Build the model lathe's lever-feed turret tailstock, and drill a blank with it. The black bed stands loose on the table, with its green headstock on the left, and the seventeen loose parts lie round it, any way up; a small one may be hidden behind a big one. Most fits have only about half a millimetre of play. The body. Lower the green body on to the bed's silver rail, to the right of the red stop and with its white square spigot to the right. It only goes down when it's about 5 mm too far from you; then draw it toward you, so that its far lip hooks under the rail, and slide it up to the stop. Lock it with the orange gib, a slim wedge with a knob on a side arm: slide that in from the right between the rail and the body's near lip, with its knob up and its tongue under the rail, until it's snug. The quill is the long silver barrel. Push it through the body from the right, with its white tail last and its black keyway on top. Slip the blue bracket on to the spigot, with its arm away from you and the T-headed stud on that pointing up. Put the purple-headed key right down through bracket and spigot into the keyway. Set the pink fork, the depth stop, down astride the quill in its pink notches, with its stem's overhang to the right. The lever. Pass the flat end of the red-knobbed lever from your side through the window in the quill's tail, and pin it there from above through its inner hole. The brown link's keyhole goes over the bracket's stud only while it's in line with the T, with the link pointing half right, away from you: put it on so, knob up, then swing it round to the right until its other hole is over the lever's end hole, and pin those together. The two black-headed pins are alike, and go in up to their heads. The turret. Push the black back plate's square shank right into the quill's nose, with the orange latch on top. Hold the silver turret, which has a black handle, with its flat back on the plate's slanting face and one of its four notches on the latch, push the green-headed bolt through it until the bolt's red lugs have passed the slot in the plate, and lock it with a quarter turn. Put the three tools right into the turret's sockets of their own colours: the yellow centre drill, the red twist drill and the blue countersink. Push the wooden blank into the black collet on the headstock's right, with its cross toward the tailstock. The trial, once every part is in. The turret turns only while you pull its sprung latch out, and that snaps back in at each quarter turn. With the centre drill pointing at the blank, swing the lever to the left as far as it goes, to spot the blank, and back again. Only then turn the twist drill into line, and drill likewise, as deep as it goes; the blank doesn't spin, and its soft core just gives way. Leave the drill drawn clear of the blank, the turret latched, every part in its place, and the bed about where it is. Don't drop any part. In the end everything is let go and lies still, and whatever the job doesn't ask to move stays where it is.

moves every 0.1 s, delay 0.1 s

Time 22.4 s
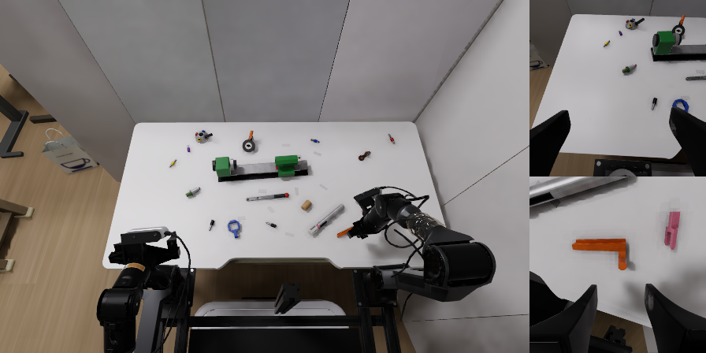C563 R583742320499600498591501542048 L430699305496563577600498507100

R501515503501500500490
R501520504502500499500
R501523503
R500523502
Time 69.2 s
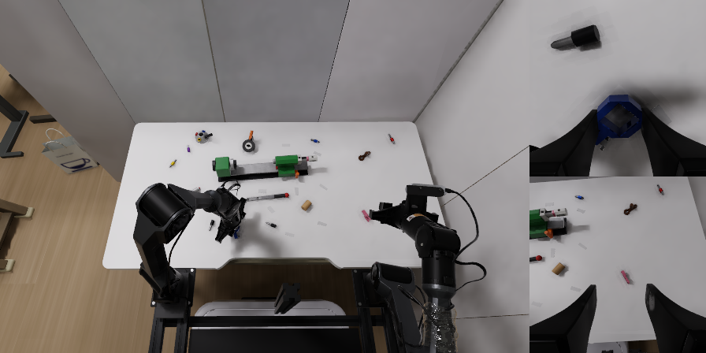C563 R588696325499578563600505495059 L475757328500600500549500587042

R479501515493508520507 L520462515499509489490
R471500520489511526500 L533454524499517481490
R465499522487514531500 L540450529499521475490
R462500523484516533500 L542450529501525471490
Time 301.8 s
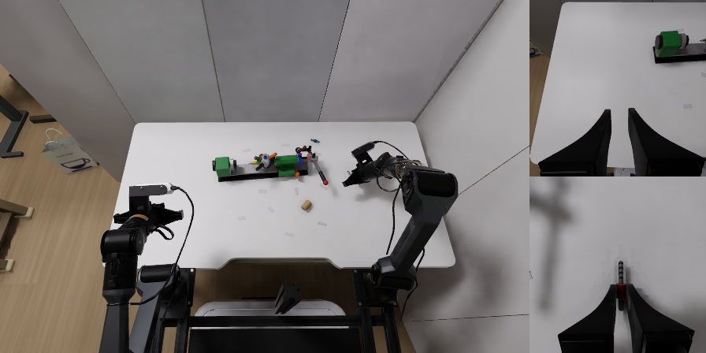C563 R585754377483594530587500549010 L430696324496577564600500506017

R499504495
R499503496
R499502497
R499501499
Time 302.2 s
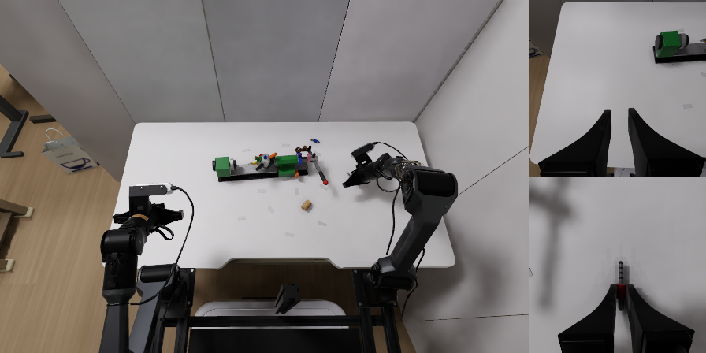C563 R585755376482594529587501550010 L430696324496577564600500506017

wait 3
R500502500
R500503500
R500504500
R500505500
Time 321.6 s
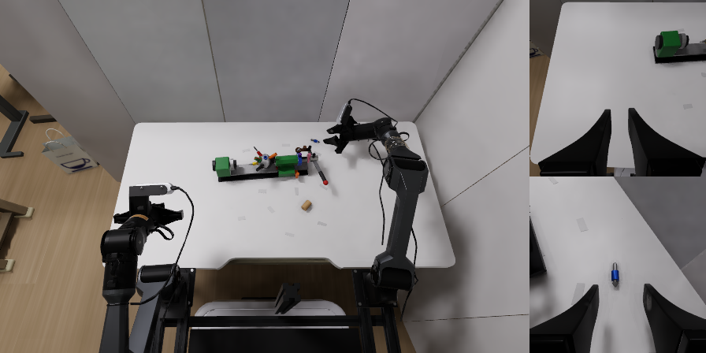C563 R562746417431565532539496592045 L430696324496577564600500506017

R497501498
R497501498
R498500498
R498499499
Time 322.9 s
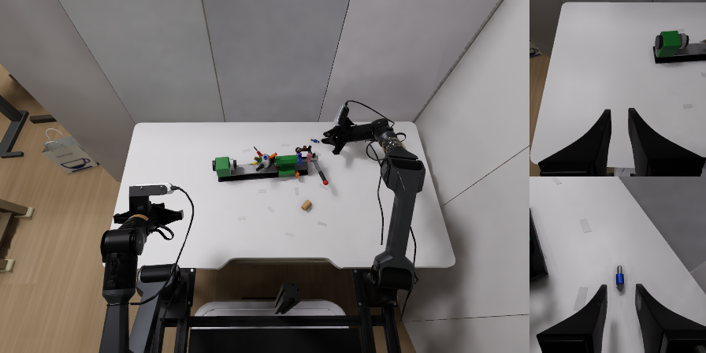C563 R559749417429564529537499593028 L430696324496577564600501506017

R486515508
R489512508
R492509509
R496505509
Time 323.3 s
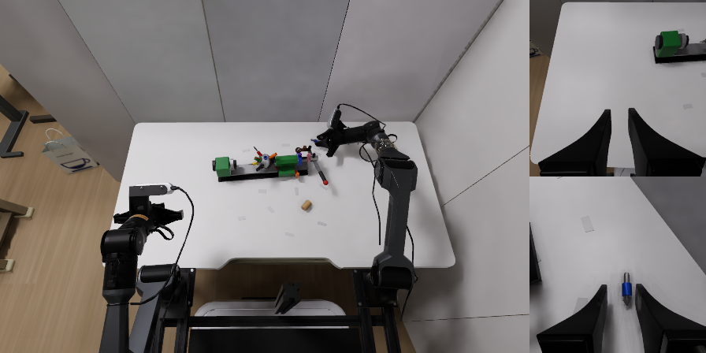C563 R553754417428564527534500594028 L430696324496577564600501506017

R498503508
R500501507
R501500506
R502499505
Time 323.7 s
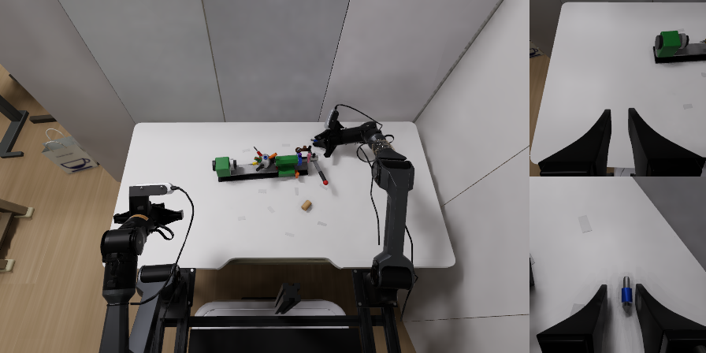C563 R552756418428564527534499594028 L430696324496577564600501506017

R502498505
R502498505
R502498504
R501499503
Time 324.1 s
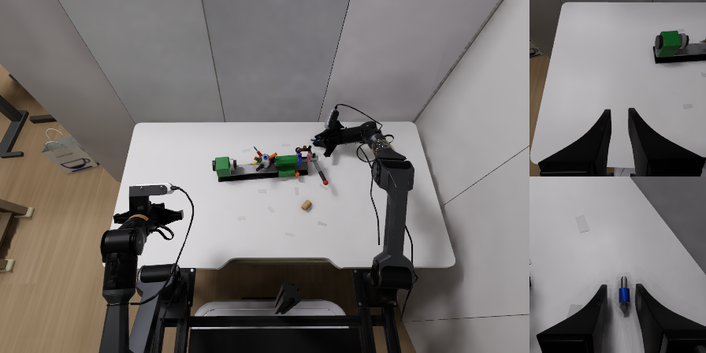C563 R552756419429564528535499594028 L430696324496577564600501506017

hold
hold
hold
hold
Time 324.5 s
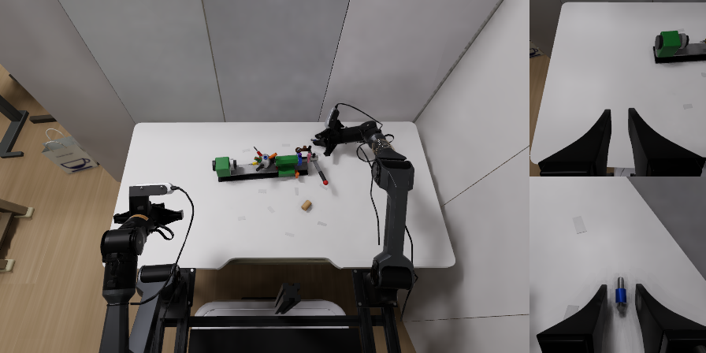C563 R553755420429564529536498593028 L430696324496577564600501506017

R500500499500500501472
R500500499500500501472
R500500499500500500487
R501501499499500500491
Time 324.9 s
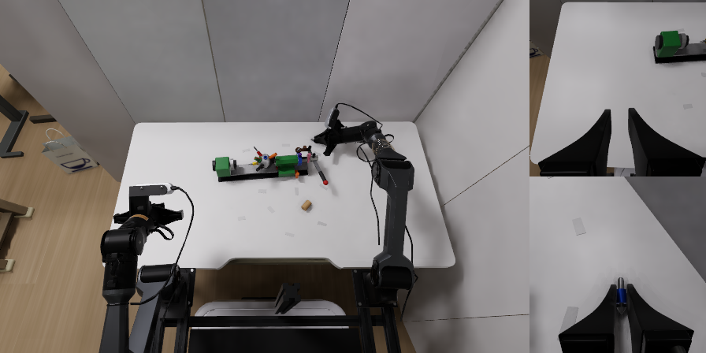C563 R552755420429564529536498593010 L430696324496577564600501506017

R501501499499500500491
R501501499500500500491
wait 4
R501491499
R500481499
R498465498501498498491
R495452497502496496491
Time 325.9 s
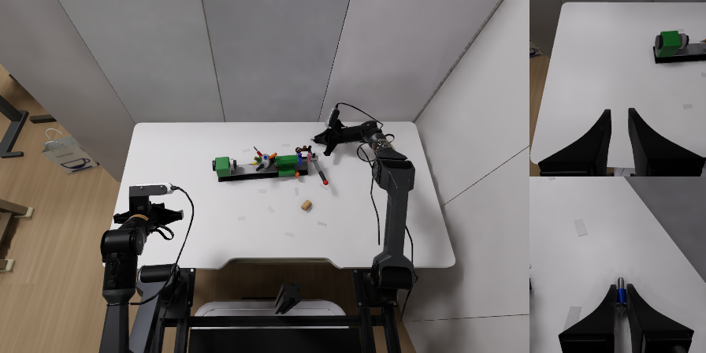C563 R552753419429564529536498593010 L430696324496577564600501506017

R485454489506487487491
R474461482510479478491
R467468478514473473491
R465472476515471471491
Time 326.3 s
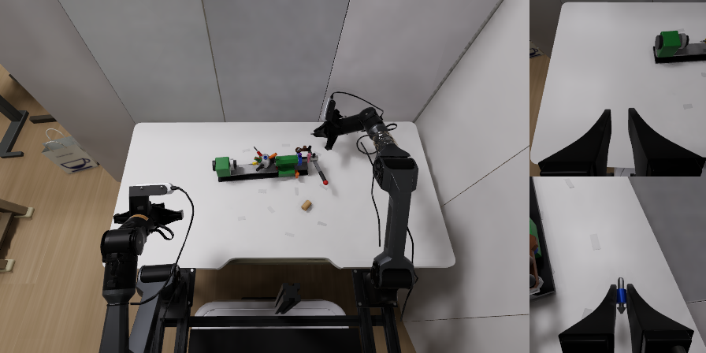C563 R550741417434570526526490596010 L430696324496577564600501506017

R467474477517471471491
R470475478517471472491
R471476479518471472491
R472477479518472472491
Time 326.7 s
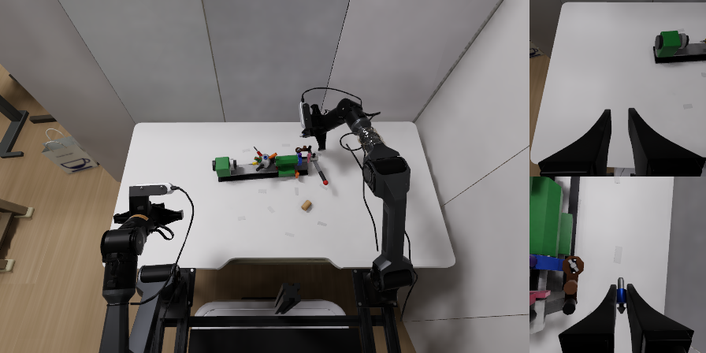C563 R537732408453586520481468593010 L430696324496577564600501506017

R472478479518471472491
R471478478519471473491
R472478479519471473491
R471478480520471473491
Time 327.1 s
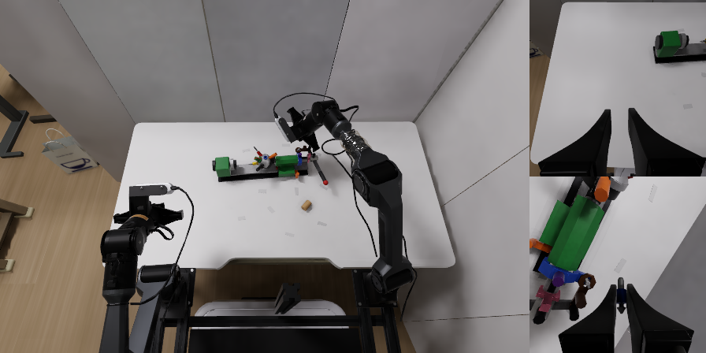C563 R527725400473593525442464573010 L430696324496577564600501506017

R471477482521471474491
R470477483521471474491
R470477484522471475491
R469478484522471475491
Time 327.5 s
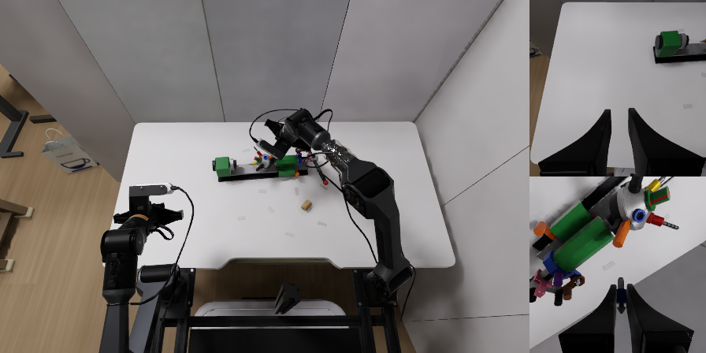C563 R516719393489592538413473541010 L430696324496577564600501506017

R469481483523471475491
R468482483523471476491
R473497488519476481491
R479510492515480485491
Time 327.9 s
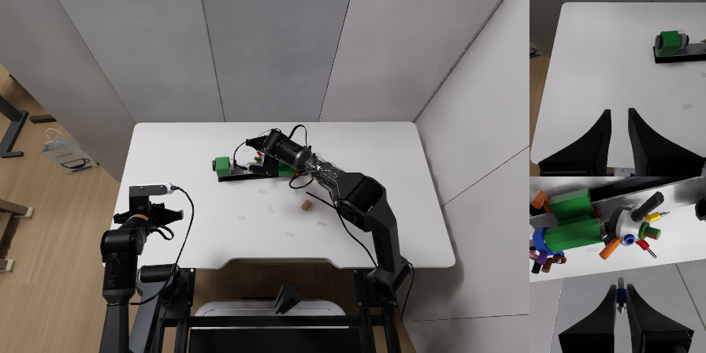C563 R506716385498583555400494505010 L430696324496577564600501506017

R488520498509488492491
R494525501505495497491
R496522502
R497517502
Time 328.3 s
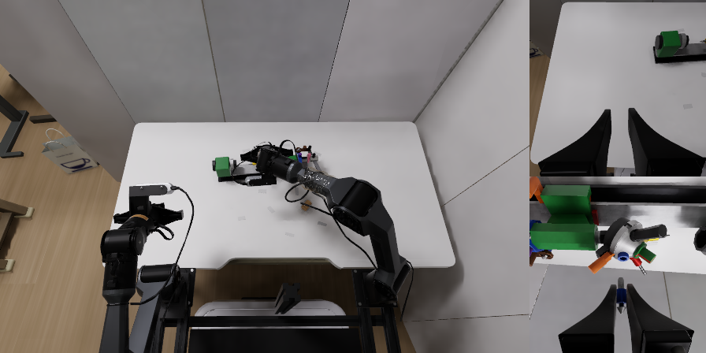C563 R503722384499578562400505492010 L430696324496577564600501506017

R497508502
R497502502
R497499502
R497499502
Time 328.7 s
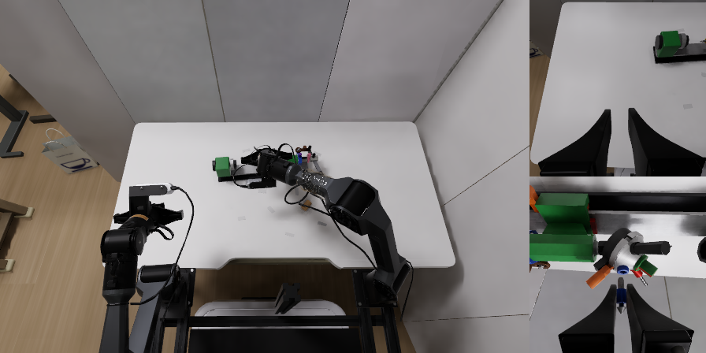C563 R503726384498578562400504492010 L430696324496577564600501506017

R497499502
R497499501
R498499501
hold
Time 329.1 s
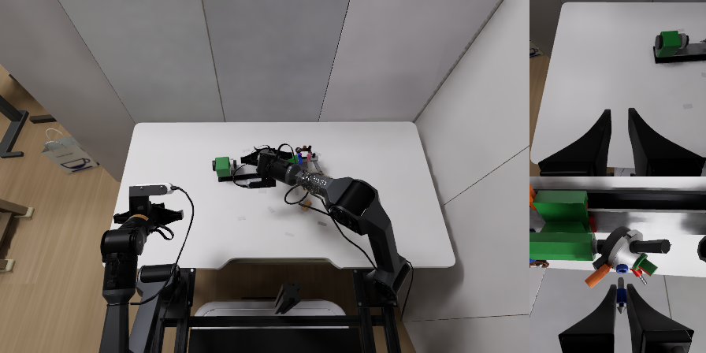C563 R503726384498577563400504492010 L430696324496577564600501506017

hold
R499500500500499500491
R499500499500498500491
R499501499
R500501499500497499491
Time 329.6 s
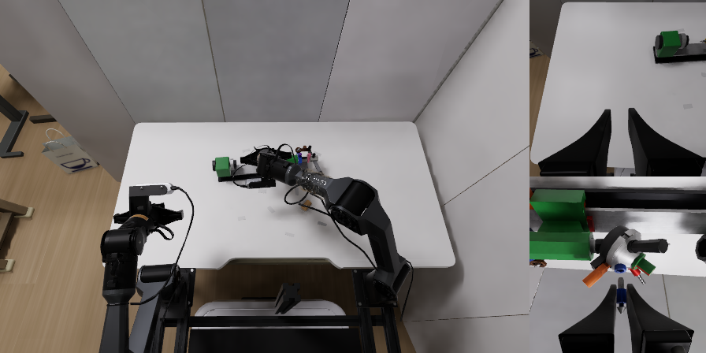C563 R502726384497577563400504491010 L430696324496577564600501506017

R501503499
R501505499
R501504500
R502502500
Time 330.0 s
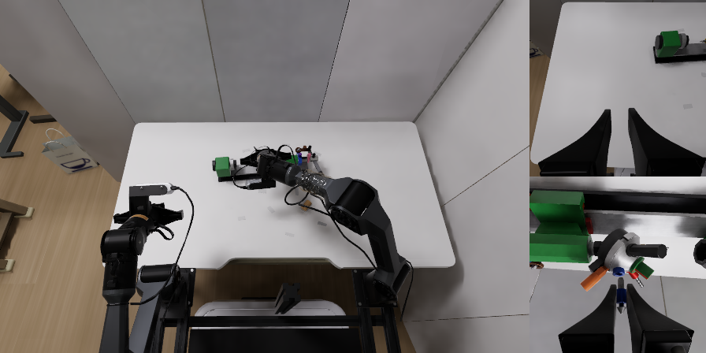C563 R502727384496577563401504489010 L430696324496577564600501506017

R502502499
R502502499
R502502500
R502501500
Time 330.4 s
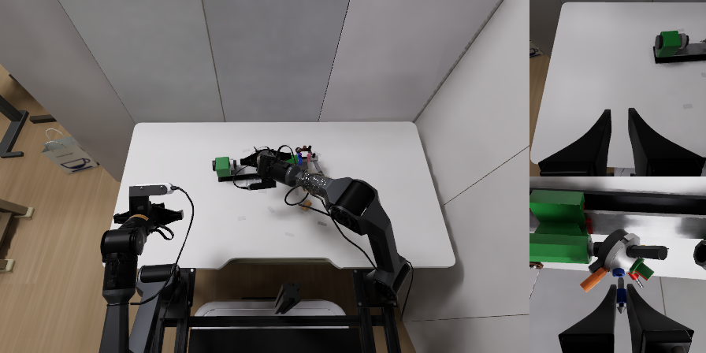C563 R502727384496577563401504488010 L430696324496577564600501506017

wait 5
R501500500
R502500500
R502500500
hold
hold
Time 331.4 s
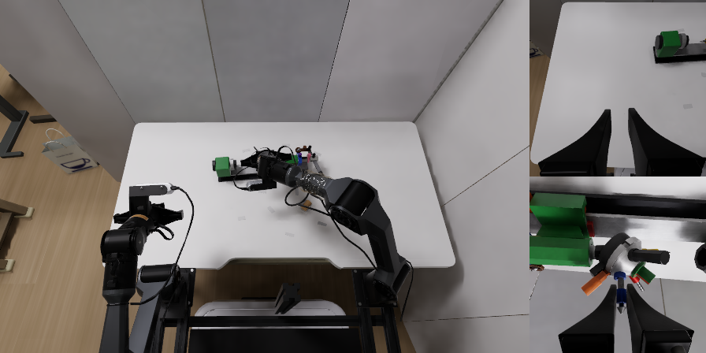C563 R502728383496577563401505488010 L430696324496577564600501506017

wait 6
R499500501
R499501501
R499503501
R499504501
R500507500
R500510500
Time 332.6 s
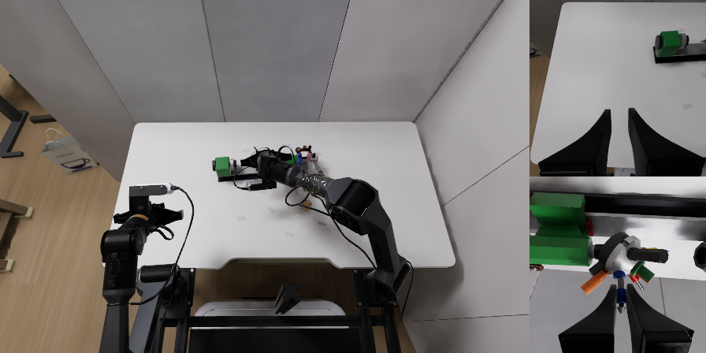C563 R502728383496577563401504488010 L430696324496577564600501506017

R501511500
R500511500
R500512499
R500513499
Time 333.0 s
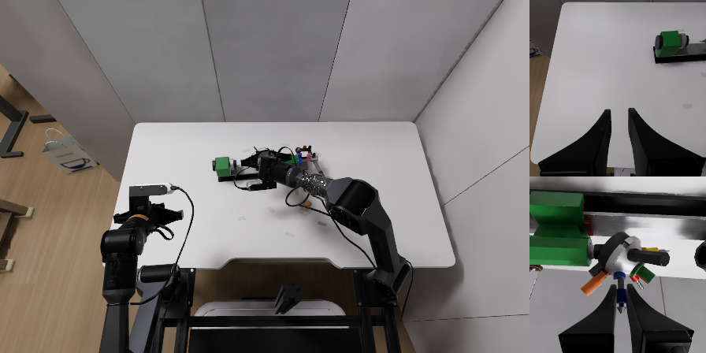C563 R502728384495576564401504488010 L430696324496577564600501506017

R500514498
R500513498
R500511499
R500507500
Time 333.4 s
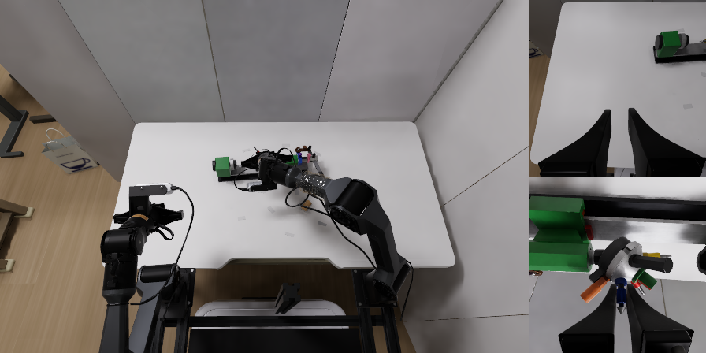C563 R503730384496577564401504488010 L430696324496577564600501506017

R500506500
R500506499
R500505499
R500504500
R500502500
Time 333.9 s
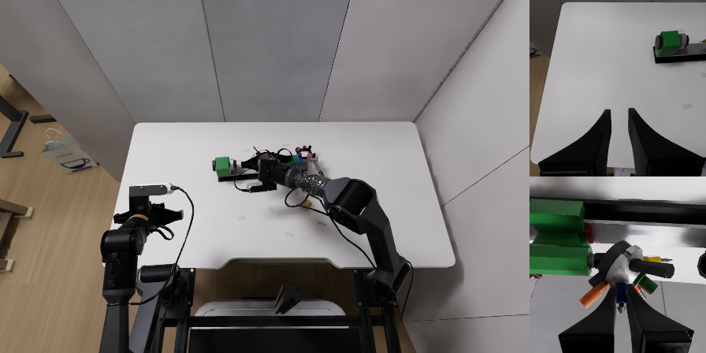C563 R503731384496577564401505488010 L430696324496577564600501506017

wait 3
R500501500500500500514
R500501500500500500508
hold
hold
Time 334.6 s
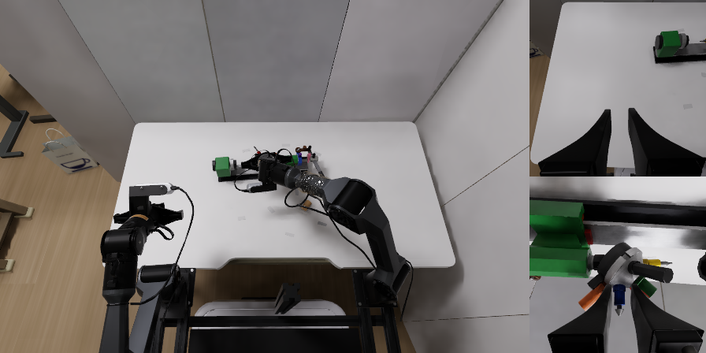C563 R502732384496577563401505488018 L430696324496577564600501506017

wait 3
R501493494
R501486488
R510484478496504501500
R516483470492508503500
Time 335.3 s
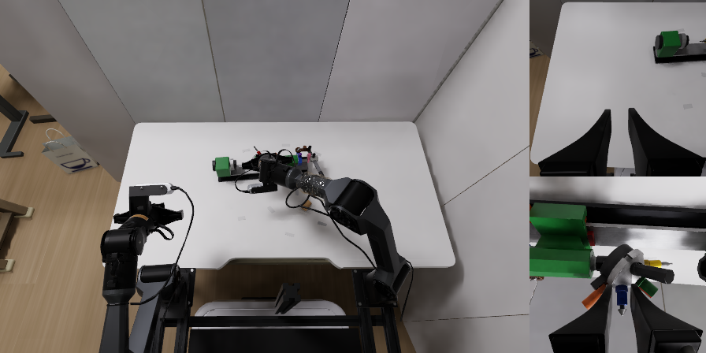C563 R503731382496578563401505488018 L430696324496577564600501506017

R532497463484517505500
R544512459477523506500
R551521458474527507539
R554524461473529507539
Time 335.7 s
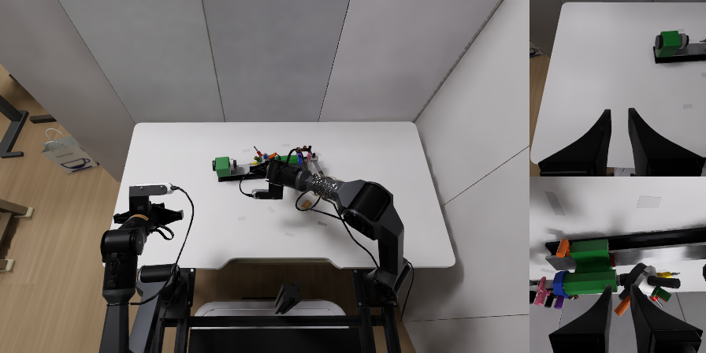C563 R513731370501587549400498506025 L430696324496577564600501506017

R551522463474530507524
R547521464474531507505
R540517468477529507500
R534514471480526506500
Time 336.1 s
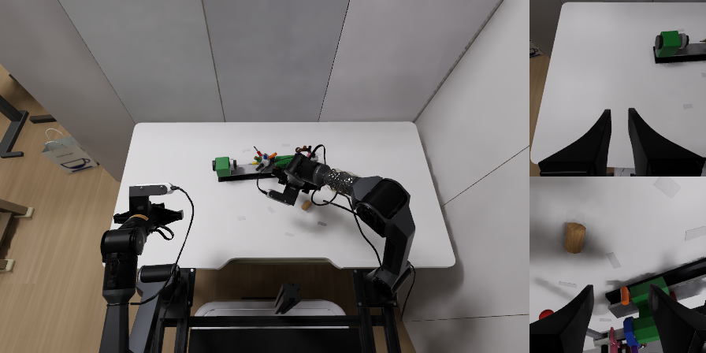C563 R529738360507597523407498536055 L430696324496577564600501506017

R525510477485520505500
R519507482488516504500
R512503487491512503500
R508500490494509502500
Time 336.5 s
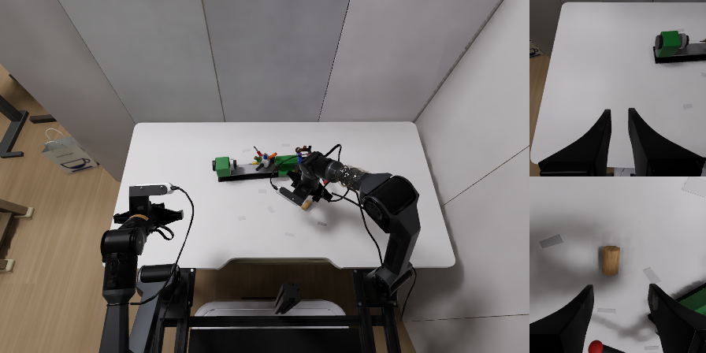C563 R539744353505600502420503559055 L430696324496577564600501506017

R504498493496505501500
R502497495497503501500
R501497496
R501497497
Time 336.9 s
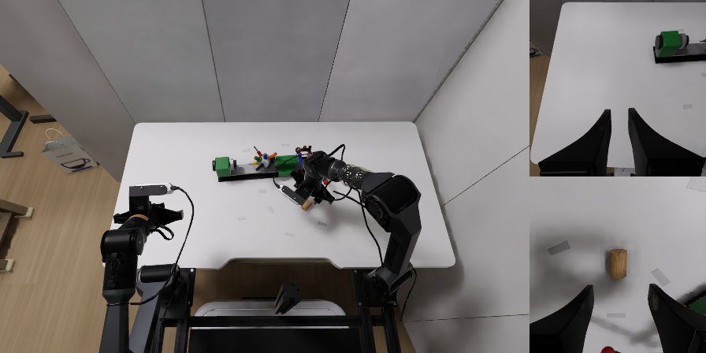C563 R541745351504600499423504564055 L430696324496577564600501506017

R500497497
R500497497
R500497498
R500497499
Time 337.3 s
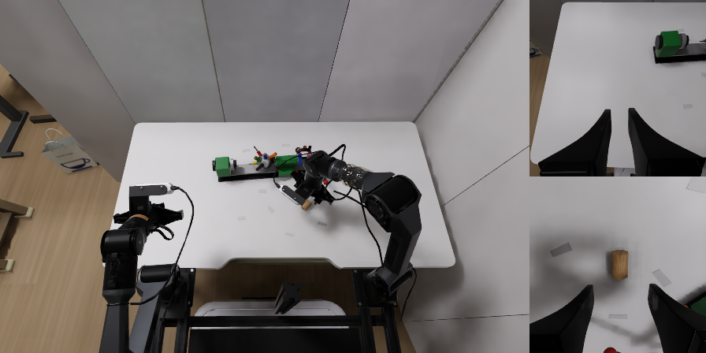C563 R541744351504600497424505564055 L430696324496577564600501506017

hold
hold
hold
hold
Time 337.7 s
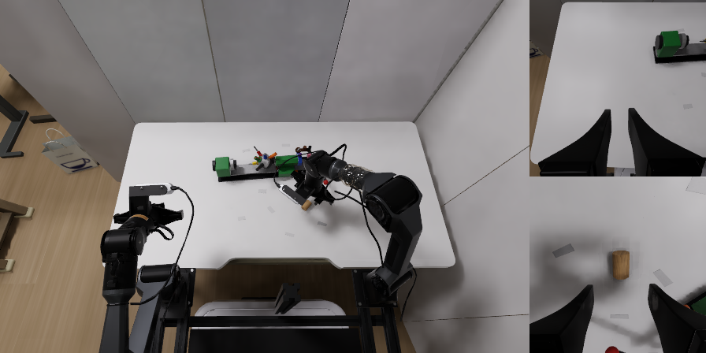C563 R541744350504600497424505565055 L430696324496577564600501506017

R500504501501499500482
R500508501501499500482
R500515501501500500491
R500522501
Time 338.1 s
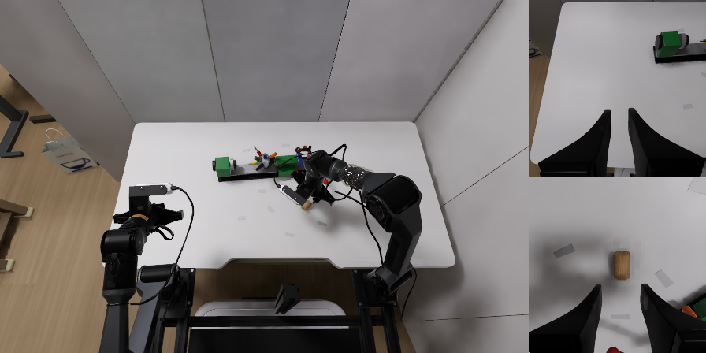C563 R541744350504600497424505565039 L430696324496577564600501506017

R500527501
R501528501
R501525501
R501521501
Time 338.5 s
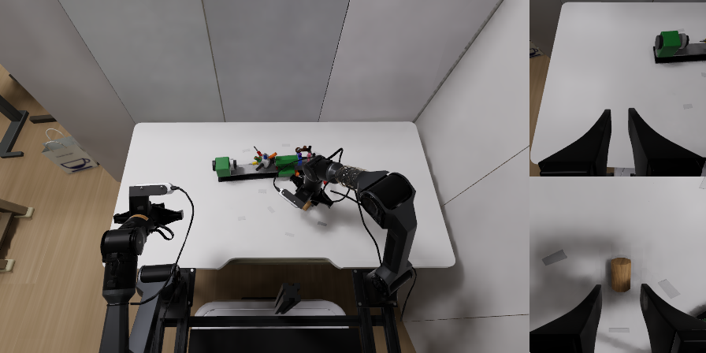C563 R541751350503600497424505565039 L430696324496577564600501506017

R501516500
R502513500
R502509500
R502507500
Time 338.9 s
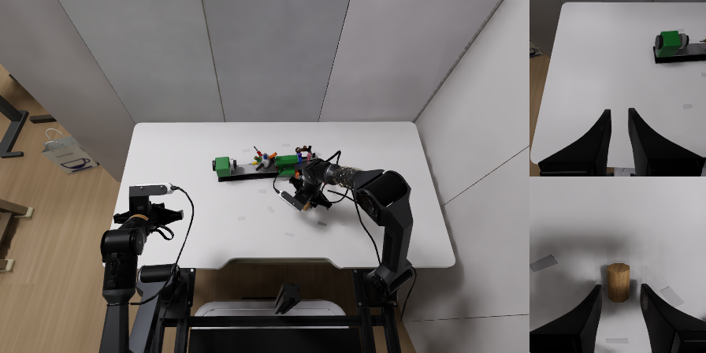C563 R541755351503600497424504565039 L430696324496577564600501506017

R502506500
R502506500
R502505500
R502504500
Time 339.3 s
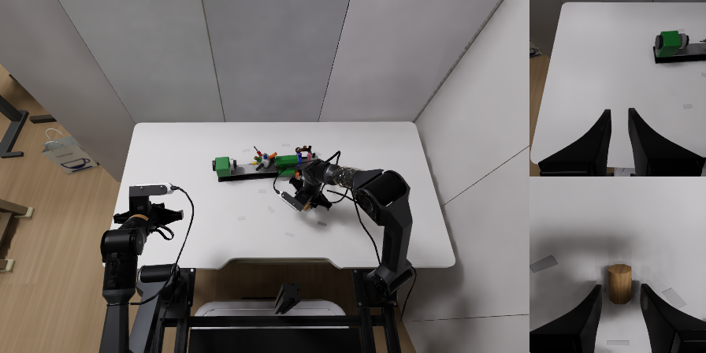C563 R541756350503600497424505565039 L430696324496577564600501506017

R501502500
hold
hold
hold
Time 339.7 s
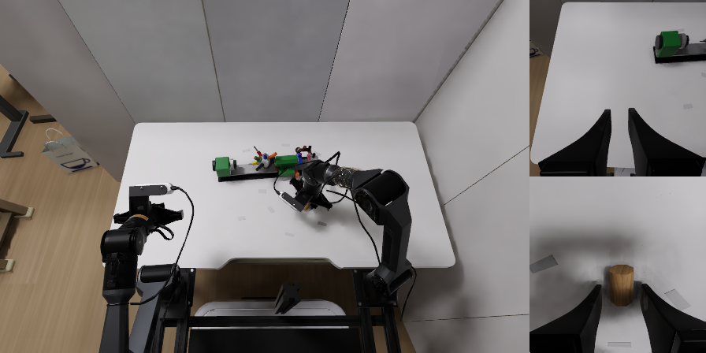C563 R541756350504600497424505565039 L430696324496577564600501506017

R500500500500499500461
R500500500501499500461
R500500500501499500477
R500500500500500500479
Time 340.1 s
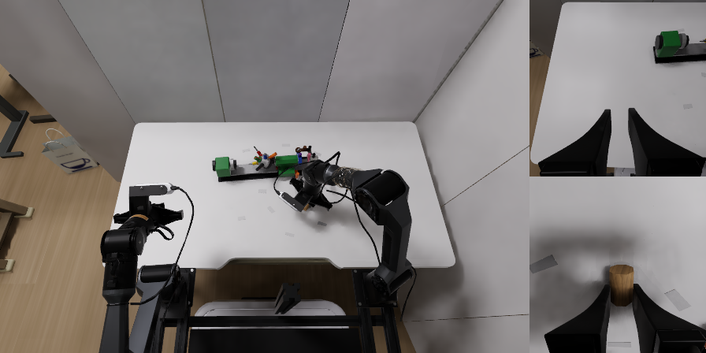C563 R541756350504600497424505565021 L430696324496577564600501506017

R500500500500500500479
R500500500500500500479
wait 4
R500491500
R500482500
R499465500
R499451501
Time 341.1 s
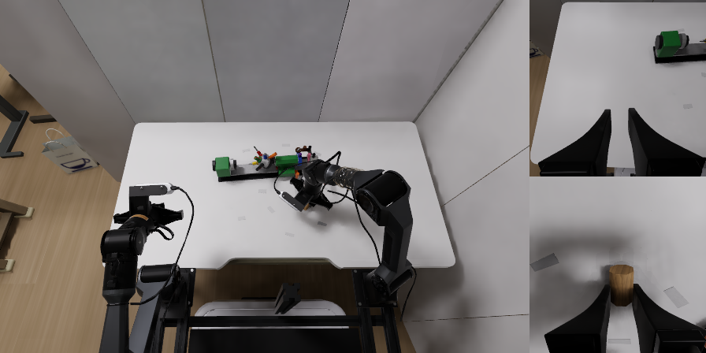C563 R542754350504600498424505565021 L430696324496577564600501506017

R485443510506503500490
R471441517511505499490
R454449525518511499490
R445457530523515500490
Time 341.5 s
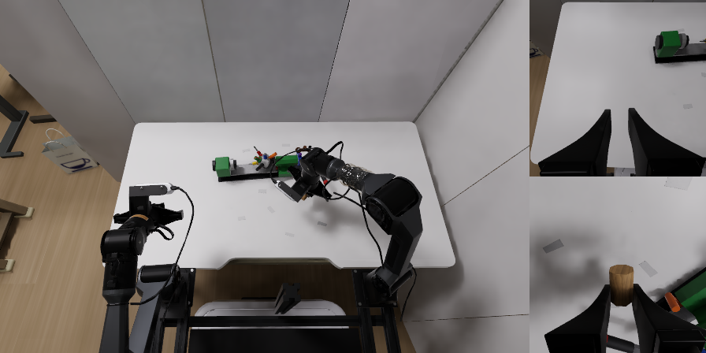C563 R536738355505600506426500567021 L430696324496577564600501506017

R439465533526520504490
R438471535526522507490
R437475536526524512490
R436476537526525516490
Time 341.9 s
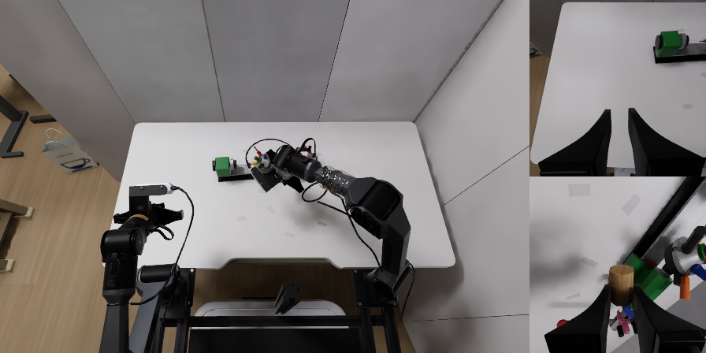C563 R516728366505594533441476577021 L430696324496577564600501506017

R436478536526525520490
R436480536525524523490
R439491534523521525490
R442501532522519527490
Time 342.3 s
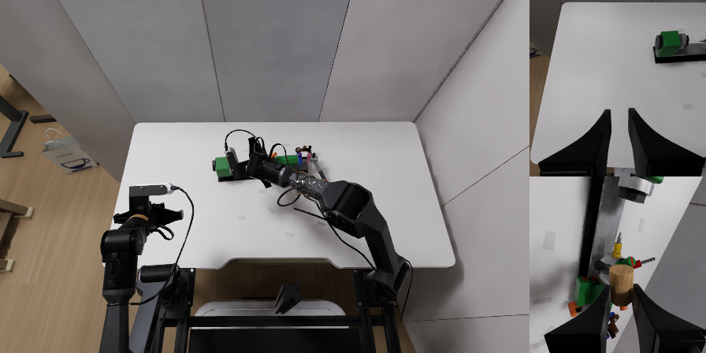C563 R496724378501582558471445578021 L430696324496577564600501506017

R462520520515512519490
R479533510508506511490
R490533503503502506490
R494530500501501504490
